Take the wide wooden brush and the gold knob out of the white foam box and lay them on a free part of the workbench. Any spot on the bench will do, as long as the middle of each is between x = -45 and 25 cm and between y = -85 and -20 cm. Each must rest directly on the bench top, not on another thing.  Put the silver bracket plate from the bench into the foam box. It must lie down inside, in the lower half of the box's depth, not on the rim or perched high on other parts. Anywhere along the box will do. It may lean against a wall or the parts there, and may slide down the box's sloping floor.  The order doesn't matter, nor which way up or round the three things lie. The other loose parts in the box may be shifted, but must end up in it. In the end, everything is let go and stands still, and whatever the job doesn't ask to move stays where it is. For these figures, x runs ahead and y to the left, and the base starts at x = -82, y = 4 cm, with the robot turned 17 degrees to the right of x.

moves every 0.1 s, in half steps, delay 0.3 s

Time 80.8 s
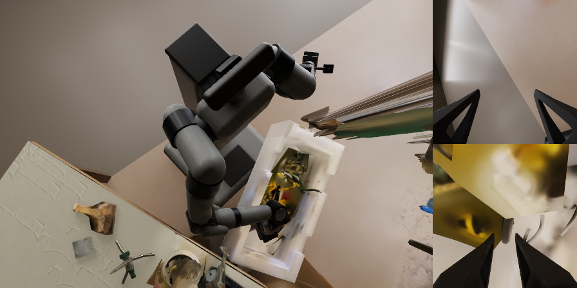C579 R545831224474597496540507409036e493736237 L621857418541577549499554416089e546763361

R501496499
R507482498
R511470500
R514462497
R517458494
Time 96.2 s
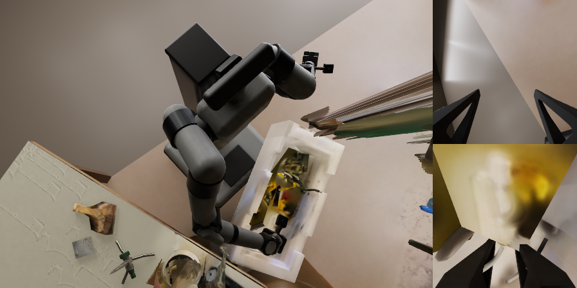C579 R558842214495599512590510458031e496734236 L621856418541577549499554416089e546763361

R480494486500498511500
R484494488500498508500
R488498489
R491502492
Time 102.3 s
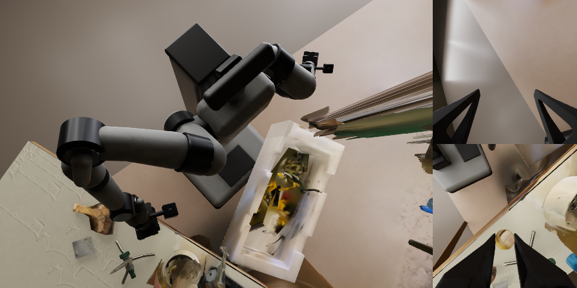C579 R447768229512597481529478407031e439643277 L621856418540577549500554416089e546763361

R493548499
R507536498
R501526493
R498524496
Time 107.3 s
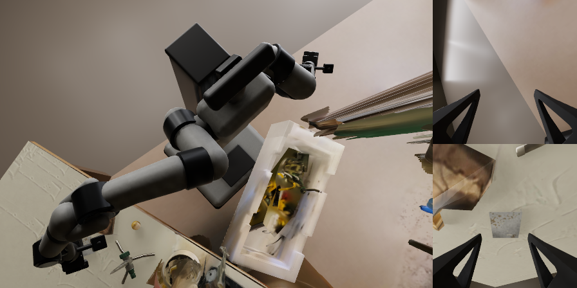C579 R388773210489599498531501405079e440665248 L621856418540577549500554416089e546763361

R499528499
R497516500
R499504501
R496498499497498500460
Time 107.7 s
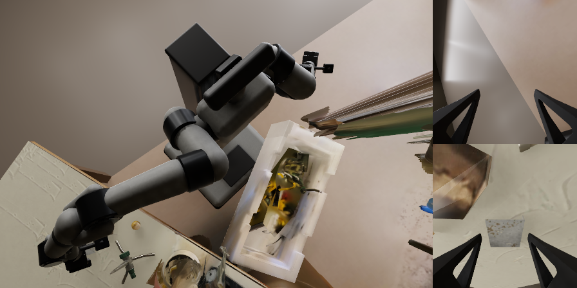C579 R388779209489599498531501405079e440669245 L621856418540577549500554416089e546763361

R496498499497498500460
R496498502499500501460
R497498503499500501460
R497496500499500501460
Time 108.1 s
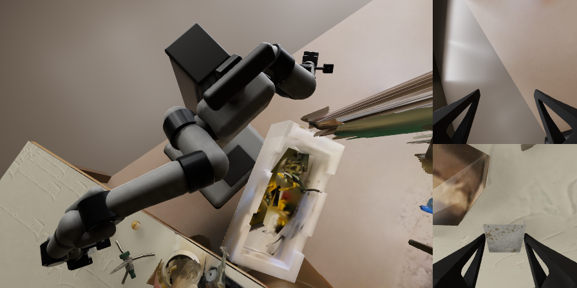C579 R388781209489599497531501405062e440671244 L621856418540577549500554416089e546763361

R501498499499498499460
hold
hold
hold
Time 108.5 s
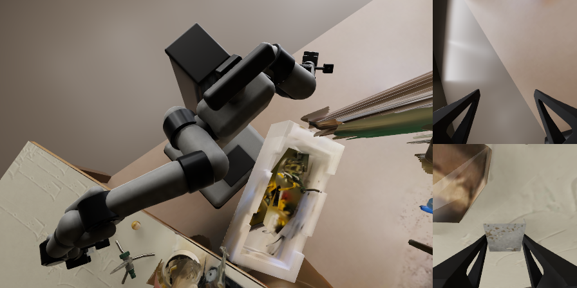C579 R387781210488599497531501405057e440671244 L621856418540577549500554416089e546763361

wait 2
R500476500
R500450500
R506428503
R516422504
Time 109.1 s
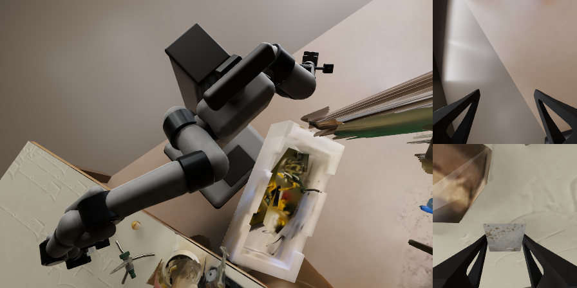C579 R387780210488599497532500405057e440670245 L621856418540577549500554416089e546763361

R554430518494496494490
R583436535491492492490
R606444545491490489490
R610446547490490490490
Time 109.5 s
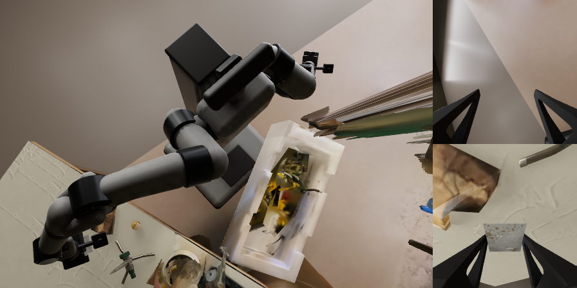C579 R392769212490599497533500406057e439659254 L621856418540577549500554416089e546763361

R616462546491486489490
R617478548497480489490e520458563
R621496543497478489490e519472540
R626506539497476489490
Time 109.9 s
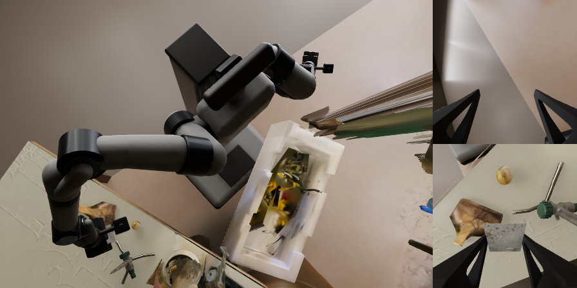C579 R415760222500600491541492409057e439645273 L621856418540577549500554416089e546763361

R625516531497476489490
R628522525497474489490
R633528511497472489490
R640534503498472487490
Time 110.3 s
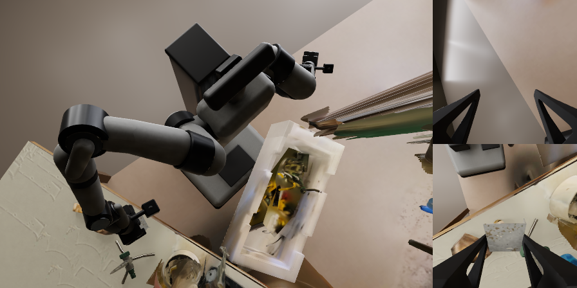C579 R441761231511599491555487418057e442640281 L621856418541577549500554416089e546763361

R643536495500470486490
R641536491500468486490
R638534476503472503490
R638534474505478518490
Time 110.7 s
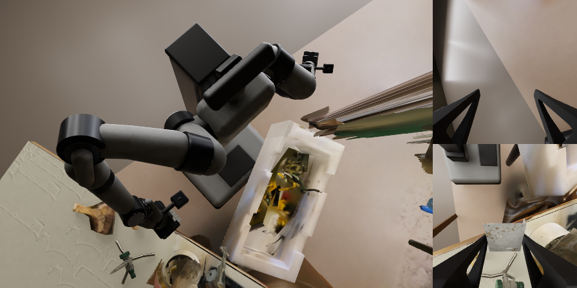C579 R468767234520598493568481430057e440644276 L621856418541577549500554416089e546763361

R641530468508482524490
R635530468511482527490
R633530461509482528490
R632534460509484528490
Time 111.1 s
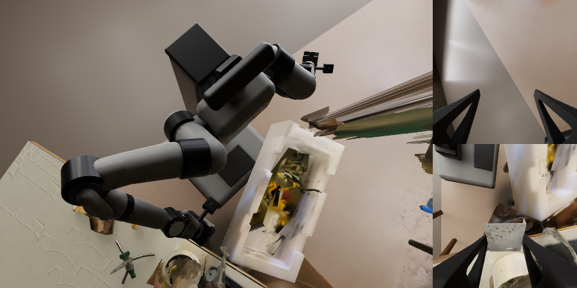C579 R495773227516599496580484443057e439656257 L621856418541577549499554416089e546763361

R631544464509484528490
R632550465506484528490e627614422
R627564474506490517490e627602447
R631562472503494506490
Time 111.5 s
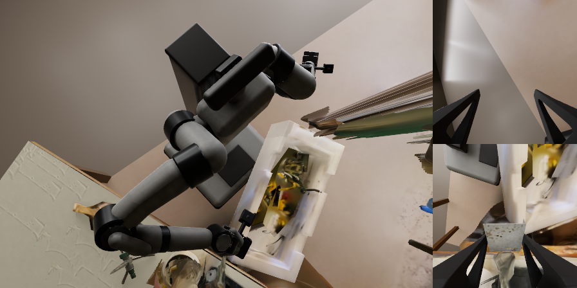C579 R520779217496600501588504453057e450679234 L621856418541577549499554416089e546763361

R628568472503496500490
R611588484504498504490
R585600503507498507490
R577594506507498504490
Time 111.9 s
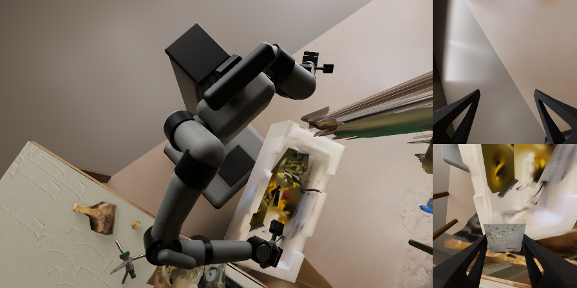C579 R545792207485599501589514457057e473700224 L621856418541577549499554416089e546763361

R540586510
R506584517
R488578519
R483570512
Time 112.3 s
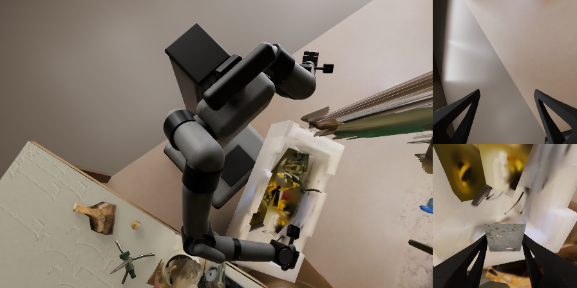C579 R560811204482598503589517459057e492717226 L621856418541577549500554416089e546763361

R489556509
R493550510
R490550510
R490550510
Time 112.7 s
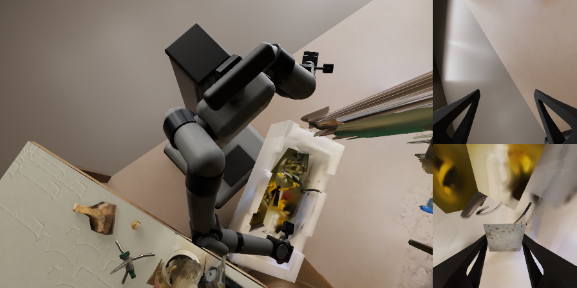C579 R558826207481598504590519459057e496725230 L621856418540577549500554416089e546763361

R492544509
R495536509
R496530507
R496526507
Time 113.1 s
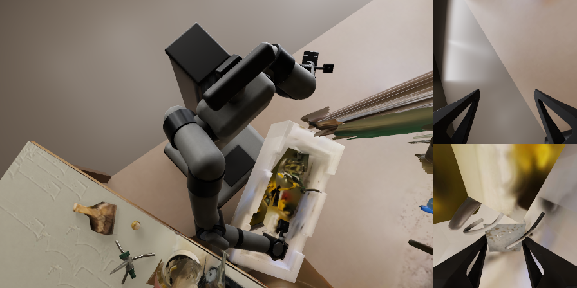C579 R555836208482598504590518459057e499730234 L621856418540577549500554416089e546763361

R499516507
R502506504
hold
hold
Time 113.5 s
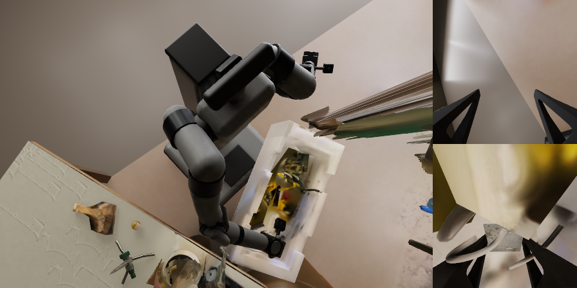C579 R554842208482598504590518460057e501732236 L621856418540577549500554416089e546763361

hold
hold
hold
hold
hold
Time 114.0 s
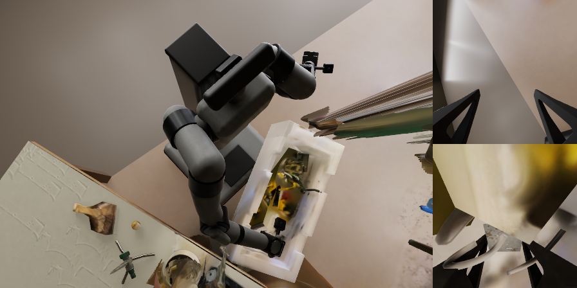C579 R554843209482598504590518459057e502733236 L621856418540577549500554416089e546763361

R499498501500500500514
R499498501500500500512
R499500501500500500511
hold
hold
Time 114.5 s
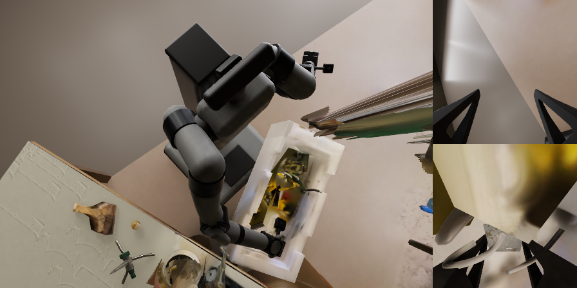C579 R554843209482598504589518459061e502733236 L621856418540577549500554416089e546763361

hold
hold
R504480498
R508462497
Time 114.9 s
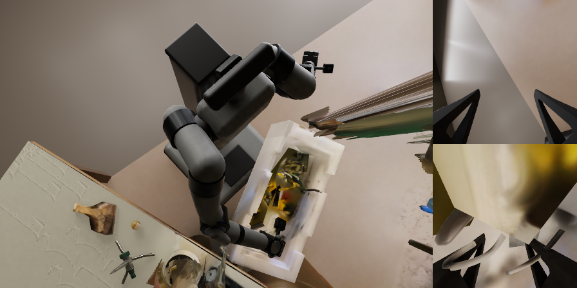C579 R554843209482598504590518459067e502733236 L621856418540577549500554416089e546763361

R511448491
R512438481
R515422478
R518412481
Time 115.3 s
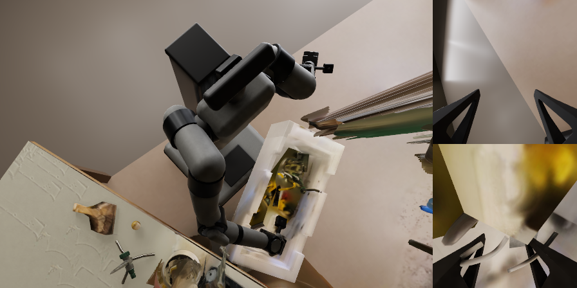C579 R556840211483598505590518460067e499732235 L621856418540577549500554416089e546763361

R522404480
R522400477
R521402481
R519404483
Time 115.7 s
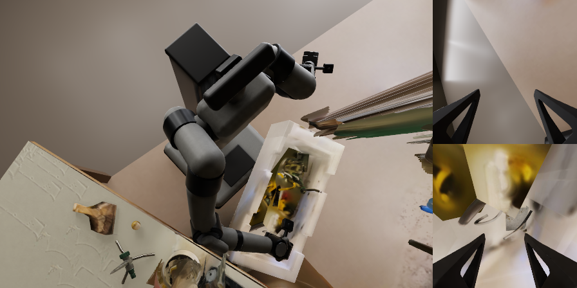C579 R559826209483598505590518460067e496725231 L621856418540577549500554416089e546763361

R514424485
R510442487
R501470493
R497486497
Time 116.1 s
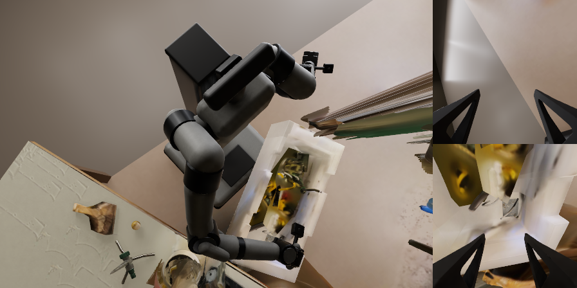C579 R564808206483598504590517460067e494717227 L621856418540577549500554416089e546763361

R497492500
R497494500
R497494500
R497494500
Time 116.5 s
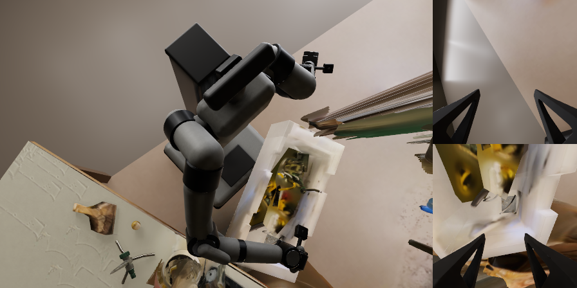C579 R565803205483598504590517460067e494714226 L621856418540577549500554416089e546763361

R499494499
R500496500
R500496500
hold
hold
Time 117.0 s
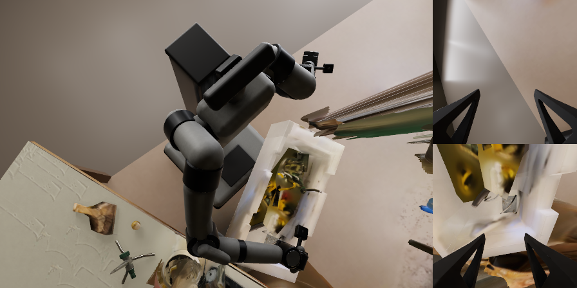C579 R565803205482598504590518460067e494714225 L621856418540577549500554416089e546763361

hold
hold
hold
hold
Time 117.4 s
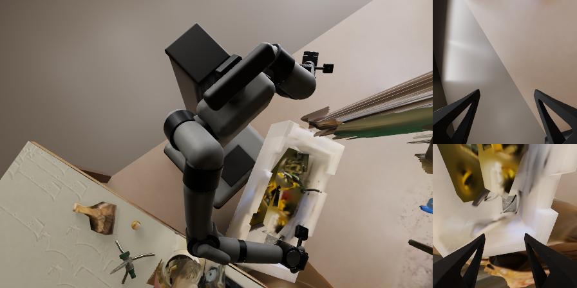C579 R565803205482598504590518460067e494714225 L621856418540577549500554416089e546763361

hold
hold
hold
hold
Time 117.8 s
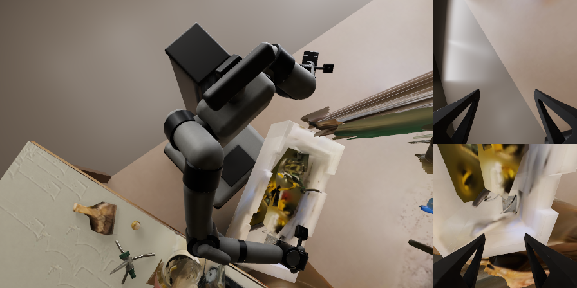C579 R565803205482598504590518460067e494714225 L621856418540577549500554416089e546763361

hold
hold
hold
hold
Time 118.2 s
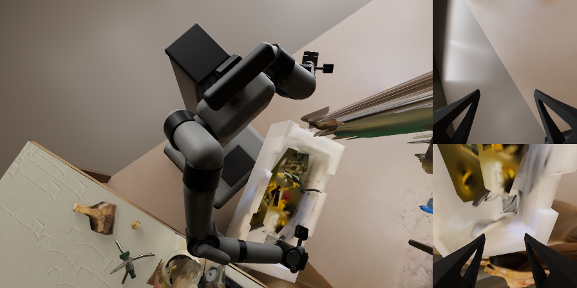C579 R565803205482598504590518460067e494714225 L621856418540577549500554416089e546763361

done
